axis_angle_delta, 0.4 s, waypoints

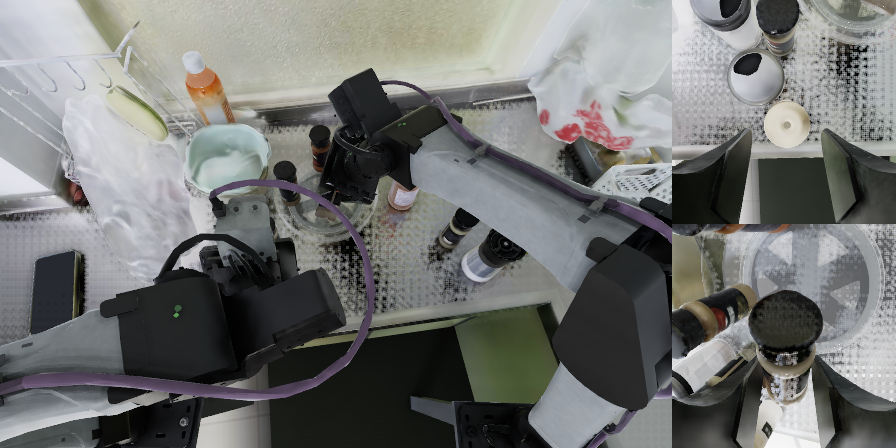R 372 -1 96, 40 32 -86, -13 -91 -40, 39. L 190 94 144, 69 10 -72, 15 -99 0, 57. Camera 65 -13 618, 42 1 -91, 3 -100 0

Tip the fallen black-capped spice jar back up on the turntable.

right position: 0.9 1.0 4.1; rotation: 0.06 -0.89 0.46 22.8; gripper: 1.9
left rotation: 0.30 0.95 0.04 0.1; gripper: 5.8
